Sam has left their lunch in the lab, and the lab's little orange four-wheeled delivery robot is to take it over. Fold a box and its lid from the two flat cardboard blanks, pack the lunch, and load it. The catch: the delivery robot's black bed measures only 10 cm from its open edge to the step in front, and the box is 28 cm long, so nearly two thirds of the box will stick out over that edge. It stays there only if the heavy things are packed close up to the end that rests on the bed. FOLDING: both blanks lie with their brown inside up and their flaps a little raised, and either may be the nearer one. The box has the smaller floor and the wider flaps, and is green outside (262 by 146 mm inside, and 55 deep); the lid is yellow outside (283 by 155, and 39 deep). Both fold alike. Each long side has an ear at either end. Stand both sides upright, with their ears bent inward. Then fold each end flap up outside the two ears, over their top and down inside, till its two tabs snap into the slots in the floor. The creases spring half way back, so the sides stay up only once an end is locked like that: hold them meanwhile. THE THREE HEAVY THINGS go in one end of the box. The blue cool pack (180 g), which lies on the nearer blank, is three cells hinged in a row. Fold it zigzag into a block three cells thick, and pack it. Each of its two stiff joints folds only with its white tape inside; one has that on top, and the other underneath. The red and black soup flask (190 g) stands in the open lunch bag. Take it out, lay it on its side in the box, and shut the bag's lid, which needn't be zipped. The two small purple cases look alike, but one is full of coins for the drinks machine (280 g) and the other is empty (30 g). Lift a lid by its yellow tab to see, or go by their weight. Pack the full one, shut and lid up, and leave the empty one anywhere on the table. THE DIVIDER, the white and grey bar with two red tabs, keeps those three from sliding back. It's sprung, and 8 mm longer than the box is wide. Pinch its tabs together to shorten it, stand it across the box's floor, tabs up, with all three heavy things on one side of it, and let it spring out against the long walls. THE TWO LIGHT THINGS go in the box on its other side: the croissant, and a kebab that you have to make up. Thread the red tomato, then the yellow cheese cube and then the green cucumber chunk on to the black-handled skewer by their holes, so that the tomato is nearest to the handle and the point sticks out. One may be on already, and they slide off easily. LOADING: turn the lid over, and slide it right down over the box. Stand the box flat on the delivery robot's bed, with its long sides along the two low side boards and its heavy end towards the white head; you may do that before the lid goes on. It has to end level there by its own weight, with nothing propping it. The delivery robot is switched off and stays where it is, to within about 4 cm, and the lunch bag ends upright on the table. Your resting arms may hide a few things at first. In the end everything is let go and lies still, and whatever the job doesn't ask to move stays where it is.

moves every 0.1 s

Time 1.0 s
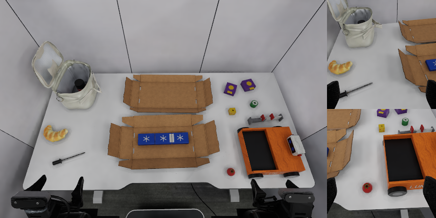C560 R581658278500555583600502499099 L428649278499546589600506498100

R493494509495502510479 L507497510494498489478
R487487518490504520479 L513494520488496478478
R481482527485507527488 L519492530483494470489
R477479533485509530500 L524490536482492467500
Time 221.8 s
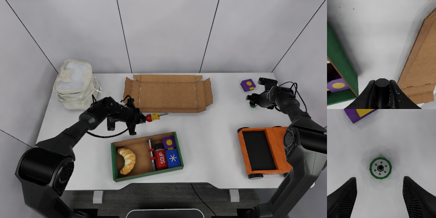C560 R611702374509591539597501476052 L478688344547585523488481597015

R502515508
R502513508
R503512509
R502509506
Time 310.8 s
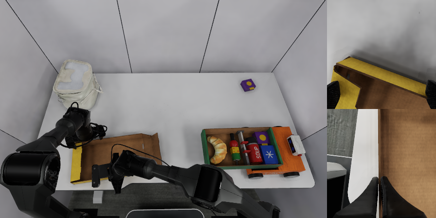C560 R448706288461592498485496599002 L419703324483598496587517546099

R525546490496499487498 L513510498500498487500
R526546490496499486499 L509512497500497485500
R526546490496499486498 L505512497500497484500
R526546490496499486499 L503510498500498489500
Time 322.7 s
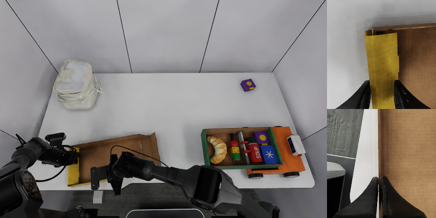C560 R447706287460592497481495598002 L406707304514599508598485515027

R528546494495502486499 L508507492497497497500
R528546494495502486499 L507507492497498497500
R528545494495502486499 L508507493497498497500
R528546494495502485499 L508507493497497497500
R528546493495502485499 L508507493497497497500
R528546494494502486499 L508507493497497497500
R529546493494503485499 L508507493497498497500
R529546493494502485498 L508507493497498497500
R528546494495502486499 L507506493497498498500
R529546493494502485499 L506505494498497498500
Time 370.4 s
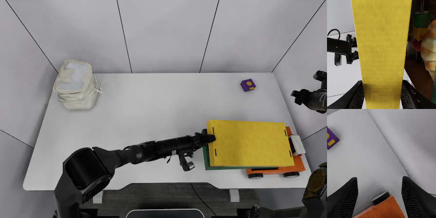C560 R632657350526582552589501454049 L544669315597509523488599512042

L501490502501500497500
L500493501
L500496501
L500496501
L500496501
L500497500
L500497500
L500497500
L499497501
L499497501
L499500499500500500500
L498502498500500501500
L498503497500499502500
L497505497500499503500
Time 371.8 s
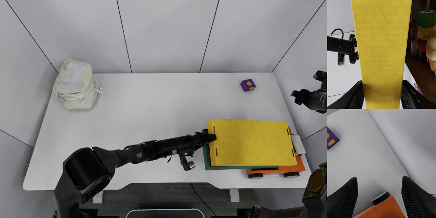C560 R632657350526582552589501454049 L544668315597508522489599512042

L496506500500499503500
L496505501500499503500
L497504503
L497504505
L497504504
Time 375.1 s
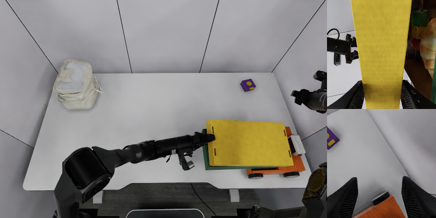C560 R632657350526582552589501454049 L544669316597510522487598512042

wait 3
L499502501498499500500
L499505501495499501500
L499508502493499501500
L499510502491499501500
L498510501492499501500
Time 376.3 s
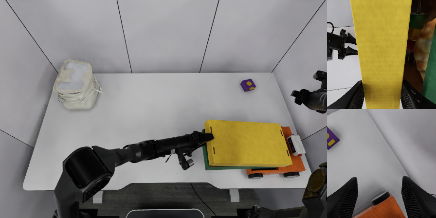C560 R632657350526582552589501454049 L543672316596513523486599501042

L492510498
L492510497
L493509496
L495509496499500498500
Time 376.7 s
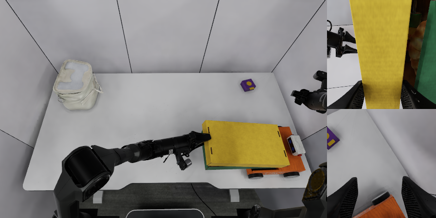C560 R632657350526582552589501454049 L541673317596514523486599499042

L495510496
L496511496
L497512496499500498500
L497511496
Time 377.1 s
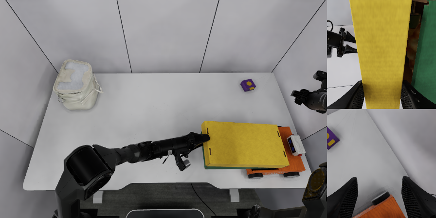C560 R632657350526582552589501454049 L540674316597512523488599500042

L498509496
L498508497
L498508496
L498507497
L498507497
L498507497
L498507496
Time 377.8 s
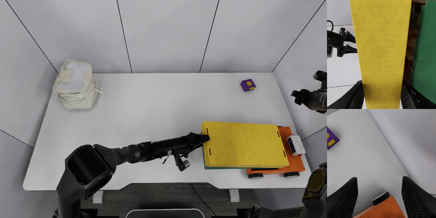C560 R632657350526582552589501454049 L540675316597511523488599500042

L498507497
L499507497
L499506497
L499506497
L499506497
L499506497
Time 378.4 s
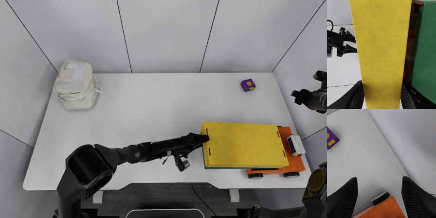C560 R632657350526582552589501454049 L540675316597511524489599500042

L499506497
L499505497
L499504498
L500503498
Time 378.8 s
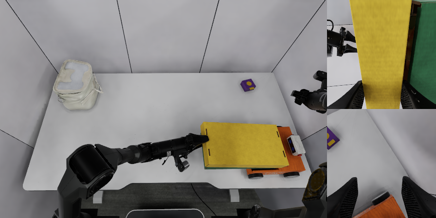C560 R632657350526582552589501454049 L540675316597510524490599499042

L500503498
L500503498
L500503498
L500503498
L500503498
L500503498
L500502498
L500502499499501501514
L500501499500501501507
L498500499
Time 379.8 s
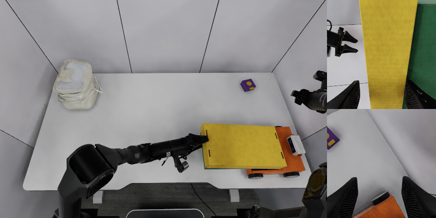C560 R632657350526582552589501454049 L539677316596512524489599498050

L496498500
L492497500
L490494500
L484490500
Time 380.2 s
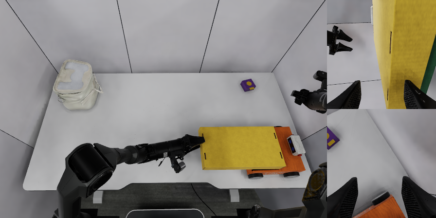C560 R632657350526582552589501454049 L536680316596515524486599497049

L480484499502501497500
L474480498502501497500
L474480498502501497500
L476480498502502497500
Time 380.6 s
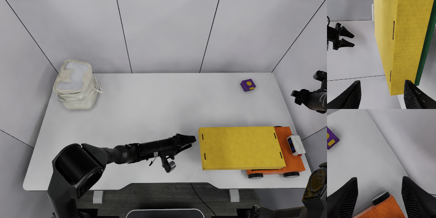C560 R632657350526582552589501454049 L527677316596515525486599497049

L485483498502502497500
L488484498501502497500
L489485498501502497500
L490485497501502497500
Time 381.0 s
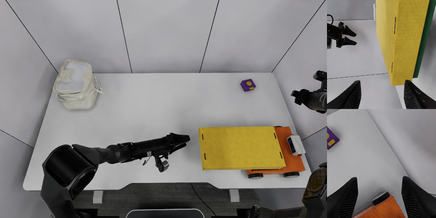C560 R632657350526582552589501454049 L522676316596514524486599497049

L491486498502502497500
L492486498502502497500
L493487498502501498500
L493487498502501498500
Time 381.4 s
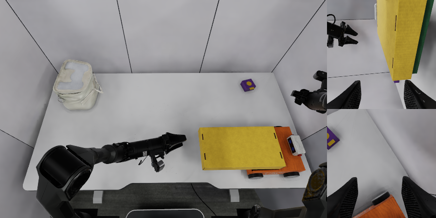C560 R632657350526582552589501454049 L519675315596514524486599497049

L493487498502501498500
L496488499501502498500
L499489499501502497500
L501489499501502497500
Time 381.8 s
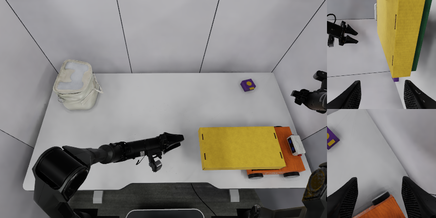C560 R632657350526582552589501454049 L517674315596514524486599497049

L502489499502501497500
L502490499502501498500
L502490499502501498500
L502490499502501498500
L502490499502501498500
L502490499502501498500
L501490500502501498500
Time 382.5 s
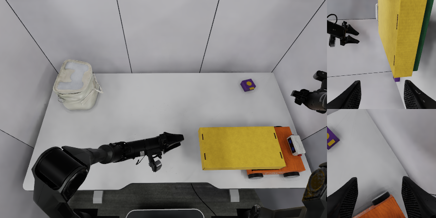C560 R632657350526582552589501454049 L517673315596514524487599497049

L501492500
L501494500
L502495499
L502495499
L502495500
L501495500
L501495500
L501495500
L501495500
L502495500
L502496500
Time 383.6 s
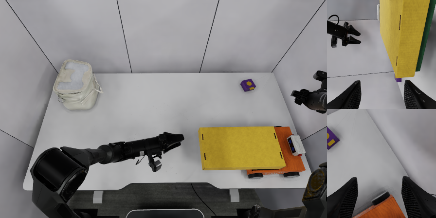C560 R632657350526582552589501454049 L517672315596513524487599498049

L501497500
L501497501
L501497501
L501497501
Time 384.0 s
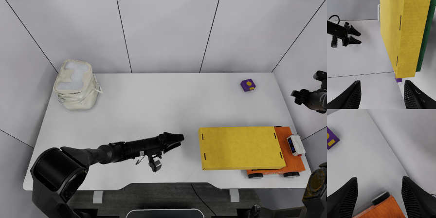C560 R632657350526582552589501454049 L517672315596513524487599498049

L501497501
L502497501
L502497500
L501497501
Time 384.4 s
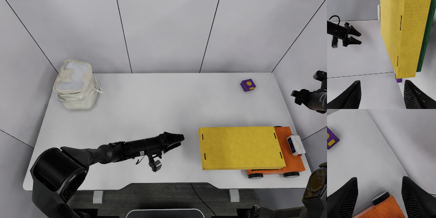C560 R632657350526582552589501454049 L517672315596513524488599498049

L501498501
L500498501
hold
L501498501
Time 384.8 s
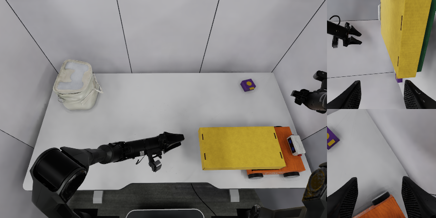C560 R632657350526582552589501454049 L517672315596512524488599498049

done
